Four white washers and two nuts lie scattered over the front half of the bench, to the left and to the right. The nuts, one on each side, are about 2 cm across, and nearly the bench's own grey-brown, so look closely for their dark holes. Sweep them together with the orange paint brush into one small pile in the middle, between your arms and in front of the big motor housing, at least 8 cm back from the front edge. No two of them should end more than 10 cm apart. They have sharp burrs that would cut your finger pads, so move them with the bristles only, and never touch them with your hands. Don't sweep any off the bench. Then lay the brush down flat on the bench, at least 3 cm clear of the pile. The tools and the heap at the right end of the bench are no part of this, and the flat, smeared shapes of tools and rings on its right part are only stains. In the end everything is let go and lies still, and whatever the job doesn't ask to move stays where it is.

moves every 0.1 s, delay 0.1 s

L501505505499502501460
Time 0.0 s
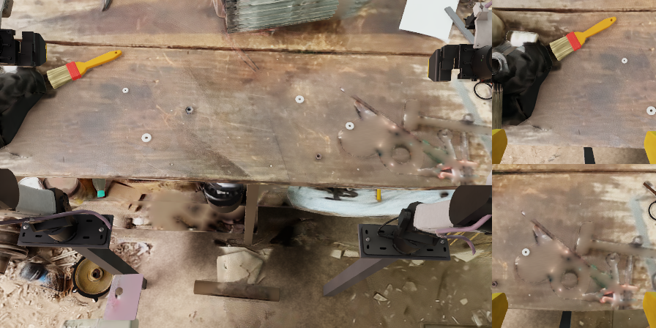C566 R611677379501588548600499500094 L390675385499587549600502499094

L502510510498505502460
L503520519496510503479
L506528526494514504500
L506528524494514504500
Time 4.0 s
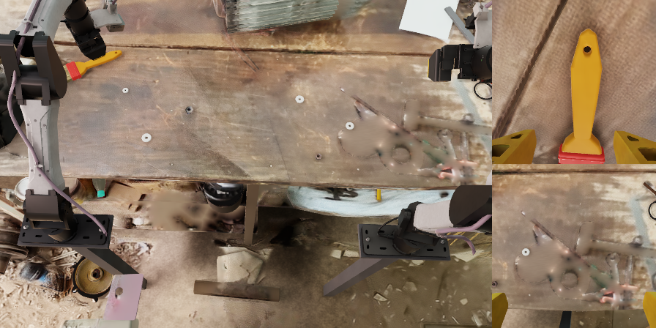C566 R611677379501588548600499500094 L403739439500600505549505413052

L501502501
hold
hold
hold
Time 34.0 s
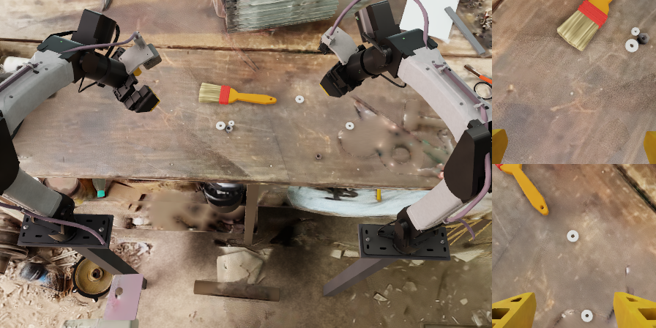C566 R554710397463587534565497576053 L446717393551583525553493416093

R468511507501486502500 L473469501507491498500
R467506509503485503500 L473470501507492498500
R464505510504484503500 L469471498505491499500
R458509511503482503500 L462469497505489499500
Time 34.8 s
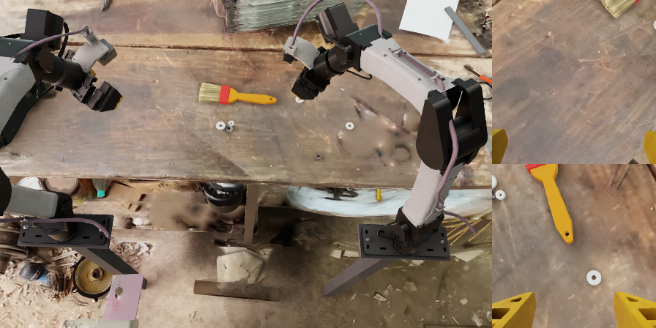C566 R536722402456587522542498591053 L423710388541586531572490431093

R467509507502485503500 L475460505512494500500
R466509507503484503500 L474458506513495500500
R463508509503483503500 L470460503511494501500
R457511510503481503500 L463458502511492501500
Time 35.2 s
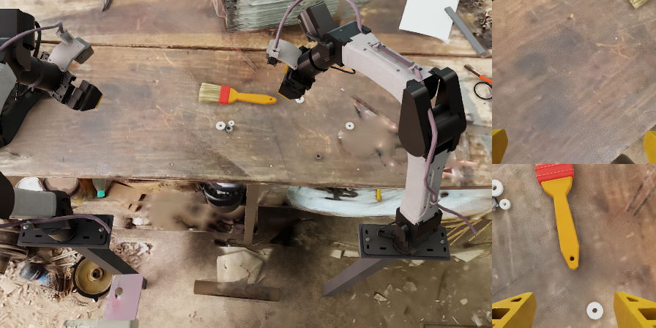C566 R527727406453587516529497596053 L412707386537587533579490440093

R467511504501485502500 L474460504512495501500
R474513501500487502500 L477461505513497501500
R478511501500489502500 L479463504512497501500
R478511502500490502500 L478463503511497501500
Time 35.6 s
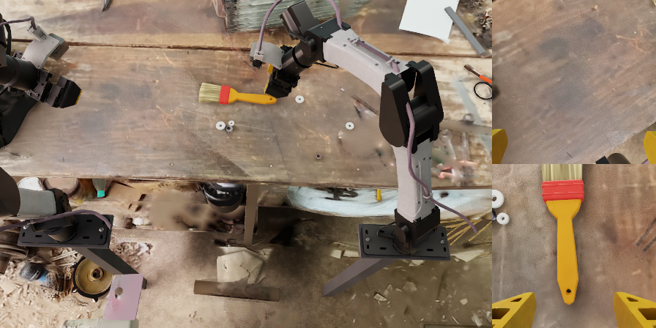C566 R519732408451586511516496599053 L402703385532587537585491448093

R480512500499491501500 L482465504511497502500
R482510499499492501500 L485468506511498502500
R484506499500493502500 L488471506510499502500
R487505498500494502500 L490472506510500501500
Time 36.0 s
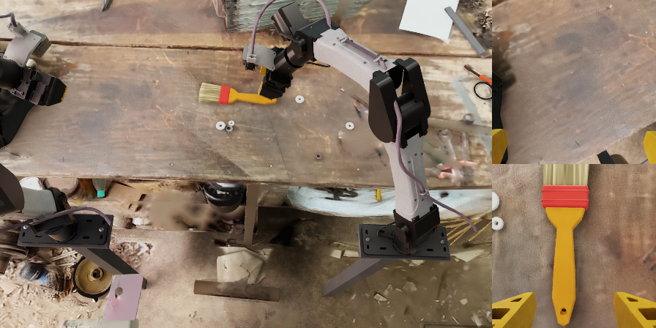C566 R515736410451587507510497599053 L395699383529587539588492453093

R489505498499495502500 L491473507510500501500
R489506498499495502500 L492474507509500501500
R490507498499496501500 L492475507509500501500
R490508497499496501500 L492475507509499502500
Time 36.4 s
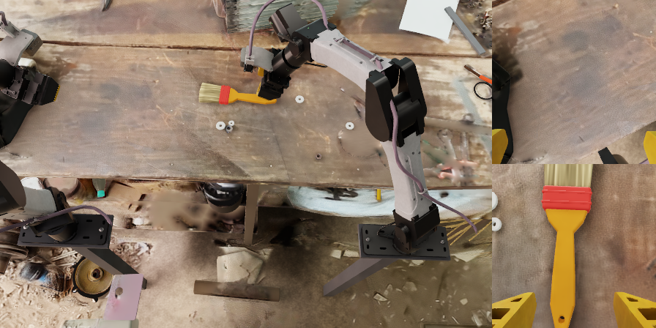C566 R514738410451587506507497600053 L392698383528587540589492455093

R490506497499497501500 L493475507509500502500
R491503498499497502500 L496476507509500501500
R491501498500497502500 L497477508509501501500
R491500499500497502500 L499478508509501501500
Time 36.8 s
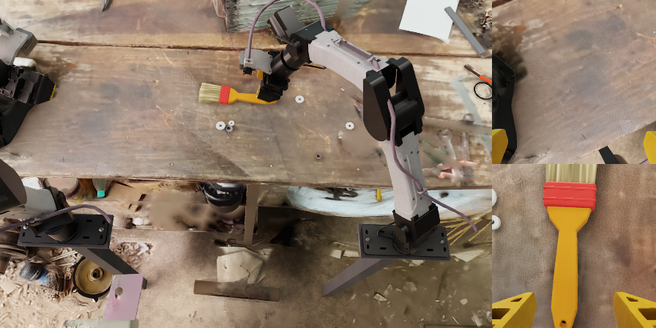C566 R514740409451587505506498600053 L390697383527587541590492456093

R492500499500497502500 L499478508509501501500
R492500499500497502500 L499478508509501501500
R493500498 L499478508509501501500
R495500498 L500482506508501501500
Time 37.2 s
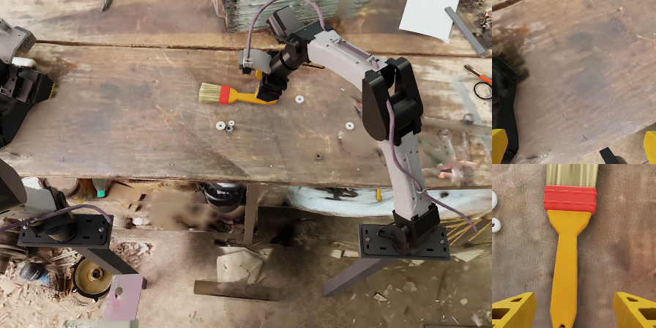C566 R513740409450587504505498600053 L390695383527586542589493456093

R497500499 L501488503505501501500
L500492502504501501500
L500494501503500501500
L500497500
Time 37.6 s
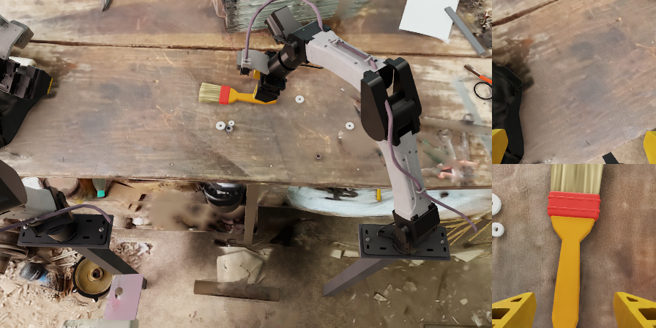C566 R511739409450586503504498600053 L390692385528584546589495455093

hold
hold
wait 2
R498512498499505499500
R495523496497510498500
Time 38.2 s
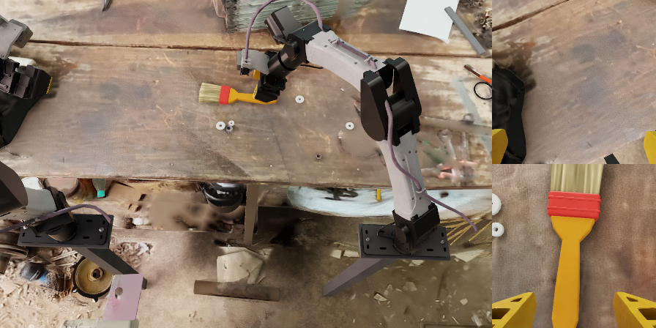C566 R511739409449586504504498600053 L390691385527584547589497455093

R498531494496510497500
R505537490493508495500
R508534493494506495500
R509528495496505496500
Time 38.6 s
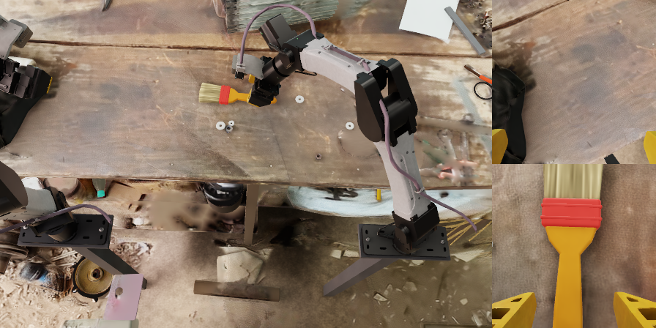C566 R508745409449586505508499600053 L390691385527584547589497455093

R508522496497504496500
R508520496497503496500
R508517497498503497500
R507514497498503497500
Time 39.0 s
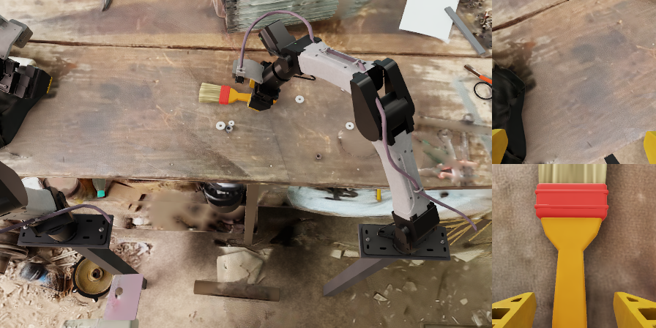C566 R508749409450586505510500600053 L390691385527584547589497455093

R508511496498503497500
R508511496498503497500
R508511496498503497500
R507510497498503497500
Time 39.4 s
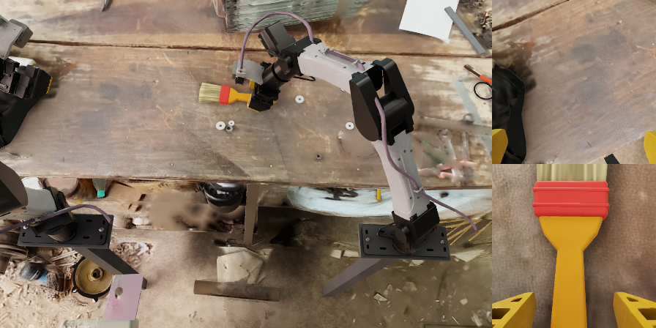C566 R509751408450586505510500600053 L390691385527584547589497455093

R506507498499502497500
R504503500
R503503499499501499460
R503503499499501499460
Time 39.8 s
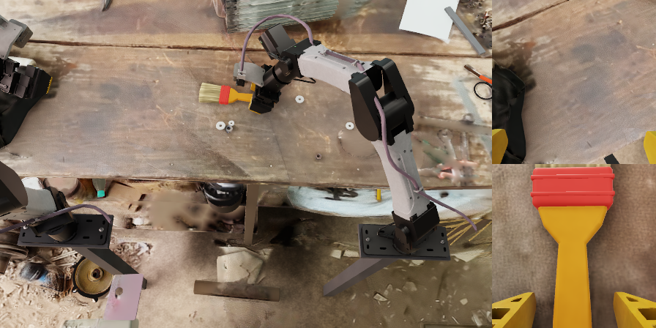C566 R509752408451587505511501599042 L390691385527584547589497455093

R503503498499501499469
R503503498499500499477
R503503498499500499477
R503503498499500499477
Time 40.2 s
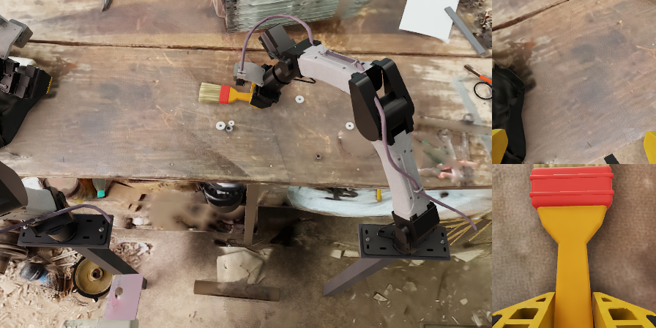C566 R509752408451587505512501599024 L390691385527584547589497455093

R503496498
R503490498
R506473497500501499490
R510456495500501498490
R520443492502502498490
R525433492506502499490
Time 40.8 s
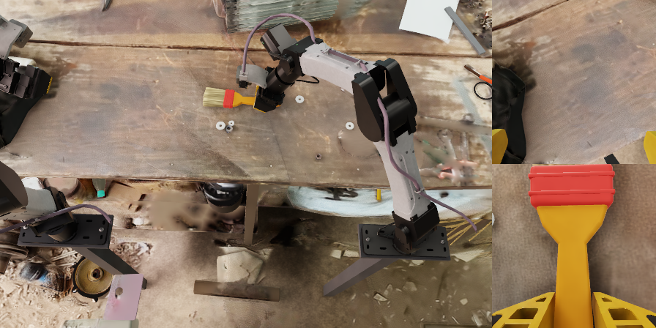C566 R514749403457590499513507599024 L390691385527584547589497455093

R527435492508502500490
R528442492508502501490
R529454491506502500490
R519466496505501501490
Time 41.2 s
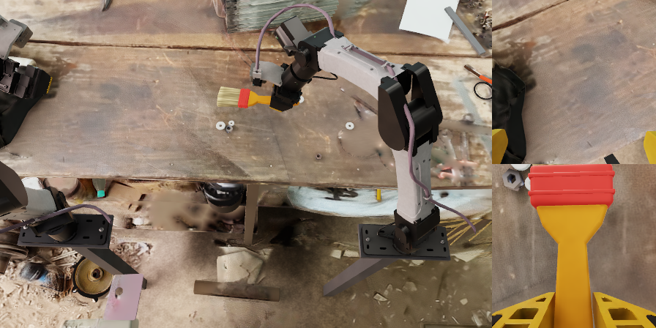C566 R524737396463593500516507598024 L390691385527584547589497455093

R520470496505500501490
R524471491505500500490
R531469486505500499490
R519469495507499502490
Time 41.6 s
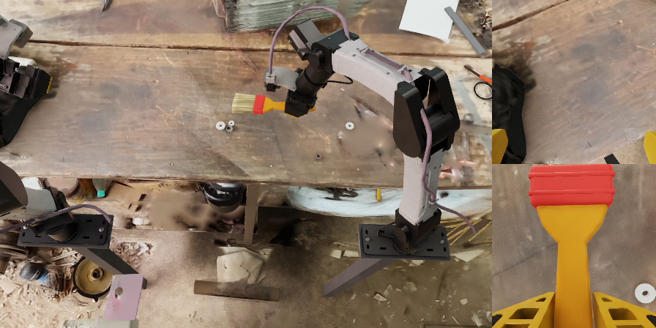C566 R533734390469595498519509598024 L390691385527584547589497455093

R519470495507499502490
R524474491506500500490
R531475486505500499490
R521475494506499501490
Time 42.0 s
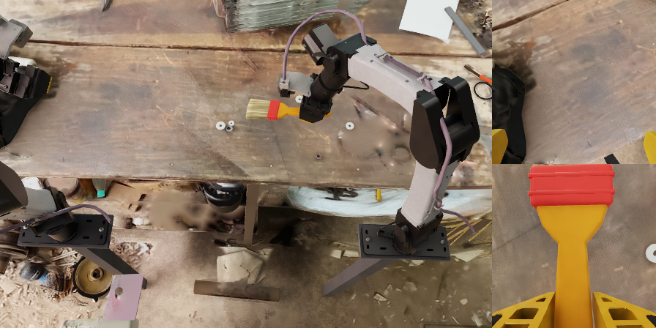C566 R542731384473596498522508597024 L390691385527584547589497455093

R521476494507499501490
R524479490506499499490
R531479485505500498490
R533479486505500498490
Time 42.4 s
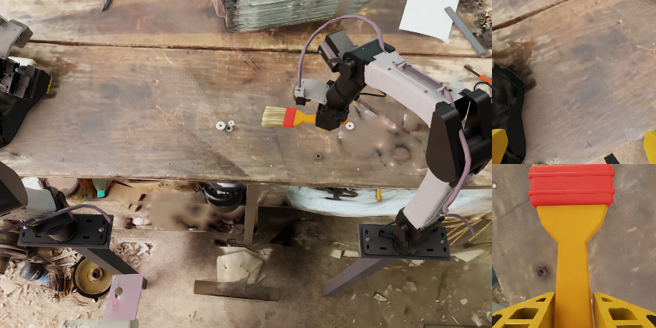C566 R552729377478598498524507597024 L390691385527584547589497455093

R533480486505500498490
R532483486505500497490
R532484486506499497490
R533485486506499497490
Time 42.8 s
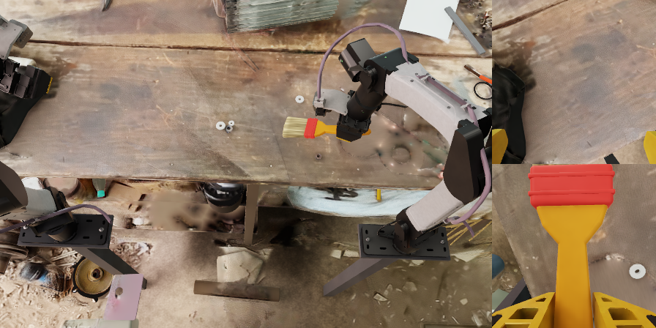C566 R564727369485599497528507596024 L390691385527584547589497455093

R533485486505499497490
R532486486505499497490
R533488486505499496490
R532488486505499496490
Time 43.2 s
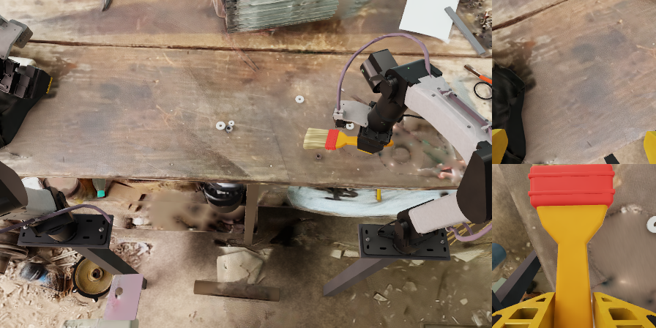C566 R576726361491600497531506595024 L390691385527584547589497455093

R529489488505499497490
R523489492505498498490
R519490494505498498490
R515491496505497499490
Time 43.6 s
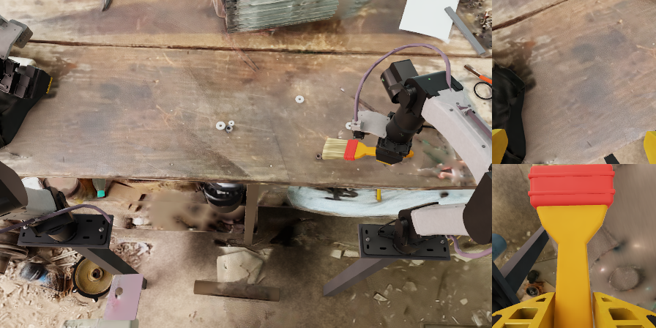C566 R585725355497600496534505594024 L390691385527584547589497455093

R512491498504497499490
R509491500504497500490
R507491501504498500490
R507491500504498500490
